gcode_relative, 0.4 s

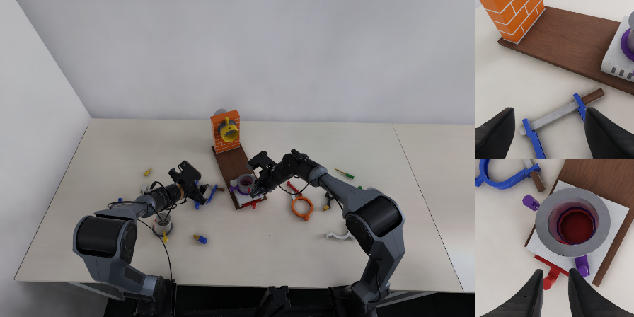R 324 -13 112, 11 44 -89, 73 -65 -22, 20. L 354 193 99, 66 -37 -66, -61 -77 -19, 56. Camera -117 41 929, 57 2 -82, 3 -100 0

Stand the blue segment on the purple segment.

T1 G91 G1 X-6.5 Y5.7 Z13.4 A4.2 B5.6 C-8.2 S19.2
T2 G91 G1 X23.2 Y48.3 Z-2.8 A4.5 B1.3 C9.4 S51.1
